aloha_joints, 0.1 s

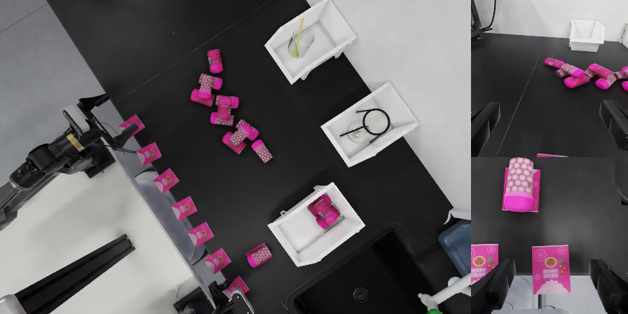R joints -4 42 -14 -1 44 -4, 145 -309 58, 42 -4 -90, 2 -100 5, 73. L joints 5 -1 3 3 20 -6, 173 311 134, 96 9 -26, 10 -99 3, 99. Camera 336 -26 935, 4 6 -100, 82 -57 0
[0.083, -0.025, 0.044, 0.055, 0.346, -0.110, 1.00, -0.071, 0.725, -0.252, -0.012, 0.762, -0.070, 0.74]

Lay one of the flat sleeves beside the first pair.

[0.083, -0.025, 0.044, 0.055, 0.346, -0.110, 1.00, -0.103, 0.997, -0.384, -0.003, 1.008, -0.107, 0.74]
